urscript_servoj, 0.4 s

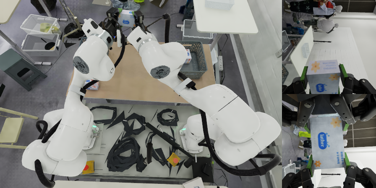R joints 11 -34 32 -123 -56 162 -9, 392 29 575, 93 33 -13, 15 -2 99, 55. L joints 13 -59 -43 -136 -53 167 -74, 406 97 574, 94 -31 -14, 14 -2 99, 62. Camera -221 -24 1069, 42 2 -91, 4 -100 0
servoj([0.1852, -0.5985, 0.5546, -2.1541, -0.9766, 2.8326, -0.1644]) # right
rq_move(83) # right
servoj([0.2261, -1.0283, -0.7457, -2.3799, -0.9243, 2.9214, -1.2895]) # left
rq_move(62) # left

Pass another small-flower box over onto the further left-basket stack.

servoj([0.1857, -0.5970, 0.5535, -2.1527, -0.9781, 2.8309, -0.1652]) # right
rq_move(187) # right
servoj([0.2256, -1.0296, -0.7438, -2.3794, -0.9243, 2.9169, -1.2898]) # left
rq_move(206) # left
